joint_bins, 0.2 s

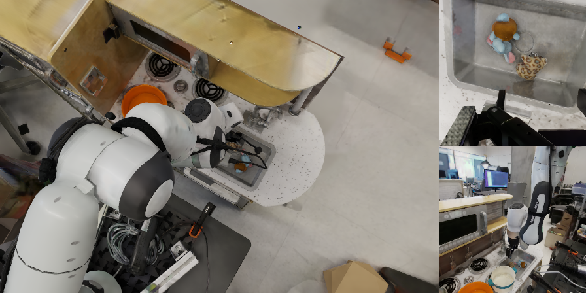R joints 7 58 -11 -110 -26 176 13, 592 -34 86, 15 -17 -97, -22 95 -20, 81. Camera 321 -181 1300, 19 12 -97, 54 -84 0

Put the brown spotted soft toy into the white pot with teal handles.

128 128 128 128 128 128 128 235
